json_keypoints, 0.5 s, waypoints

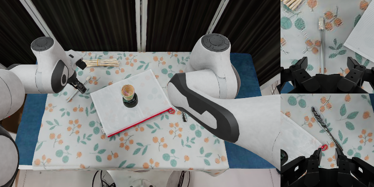R 495 -151 167, 0 -1 -100, -44 -90 1, 30. L 559 343 68, 0 0 -100, -58 -81 0, 85. Camera 200 31 873, 38 1 -93, 2 -100 0
{"right": {"points": [495.4, -150.4, 286.7, 505.8, -128.9, 166.6, 483.8, -173.3, 166.9]}, "left": {"points": [558.5, 343.2, 187.6, 528.1, 300.4, 67.6, 589.0, 385.7, 67.6]}}

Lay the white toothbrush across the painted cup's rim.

{"right": {"points": [495.3, -150.4, 286.6, 505.7, -128.8, 166.5, 483.7, -173.2, 166.8]}, "left": {"points": [568.1, 345.6, 183.2, 537.8, 302.8, 63.2, 598.8, 388.2, 63.2]}}
